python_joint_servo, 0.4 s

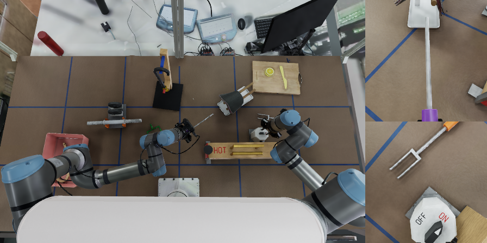R joints 56 -99 120 -81 126 94, 390 -525 179, -1 1 -100, -76 -65 0, 34. L joints -21 -133 -95 -113 -93 -25, 398 -61 146, 28 -39 -88, -82 -58 0, 21. Camera 146 -32 1460, 23 0 -97, -1 -100 0
right.servo_j([0.982, -1.736, 2.093, -1.421, 2.201, 1.633])
right.gripper.move(0.034)
left.servo_j([-0.374, -2.314, -1.659, -1.972, -1.616, -0.430])
left.gripper.move(0.021)

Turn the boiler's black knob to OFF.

right.servo_j([0.982, -1.736, 2.093, -1.421, 2.201, 1.632])
left.servo_j([-0.364, -2.268, -1.727, -1.951, -1.608, -0.433])
left.gripper.move(0.000)
